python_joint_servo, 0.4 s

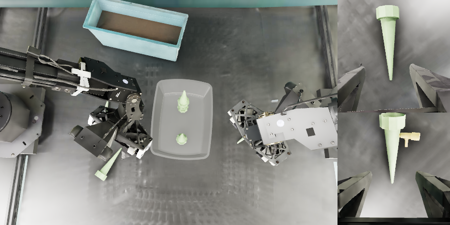R joints 10 4 34 -6 62 156, -35 -190 63, 13 -16 -98, -78 -62 0, 48. L joints 4 18 24 -30 73 142, -80 158 55, -51 31 -80, 53 85 -1, 46. Camera -133 1 686, 23 4 -97, 2 -100 -3
right.servo_j([0.181, 0.078, 0.593, -0.106, 1.084, 2.715])
right.gripper.move(0.048)
left.servo_j([0.067, 0.318, 0.420, -0.526, 1.270, 2.472])
left.gripper.move(0.046)

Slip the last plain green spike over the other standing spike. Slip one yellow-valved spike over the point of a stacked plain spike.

right.servo_j([0.173, 0.087, 0.603, -0.103, 1.059, 2.713])
left.servo_j([0.059, 0.328, 0.436, -0.534, 1.254, 2.478])
left.gripper.move(0.047)
